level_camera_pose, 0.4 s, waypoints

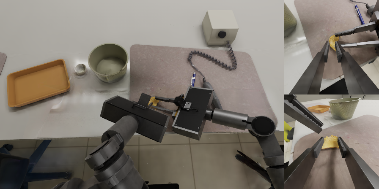R 58 525 204, -81 44 37, 45 8 89, 33. L 27 495 189, 27 78 56, 92 -3 -40, 14. Camera 555, 1 91 41, 100 -1 0
R514631301419544537545508589033 L507624297527578556592497460014

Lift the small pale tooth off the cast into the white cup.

R517628300419546536544508589033 L506620296528578556591497458054
